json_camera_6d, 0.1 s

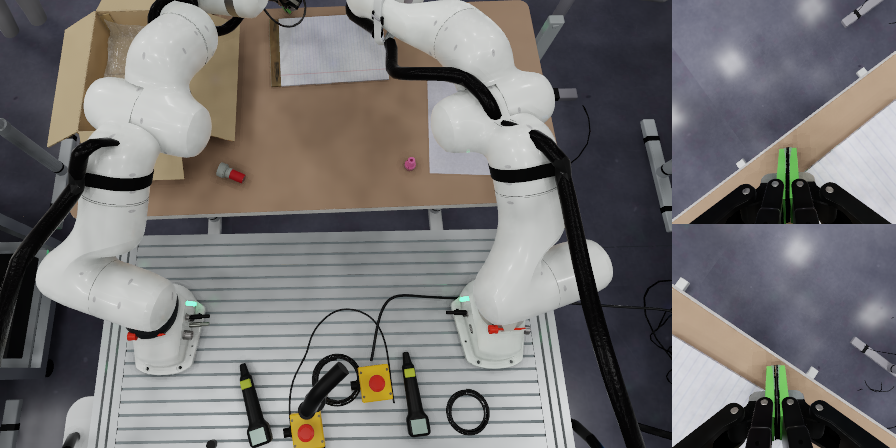R 71 -604 1292, -21 0 98, 81 -57 18, 1. L -131 -593 1289, 21 -1 98, 83 52 -17, 0. Camera 1069, 0 -31 -95
{"right": {"position": [0.071, -0.604, 1.292], "rotation": [-0.552, -0.825, -0.121, 0.806, -0.565, 0.177], "gripper": 0.001}, "left": {"position": [-0.131, -0.593, 1.289], "rotation": [0.511, -0.852, -0.117, 0.834, 0.524, -0.174], "gripper": 0.000}}

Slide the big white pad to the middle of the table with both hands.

{"right": {"position": [0.071, -0.604, 1.293], "rotation": [-0.553, -0.825, -0.120, 0.805, -0.566, 0.178], "gripper": 0.000}, "left": {"position": [-0.130, -0.593, 1.289], "rotation": [0.512, -0.851, -0.116, 0.833, 0.525, -0.175], "gripper": 0.000}}
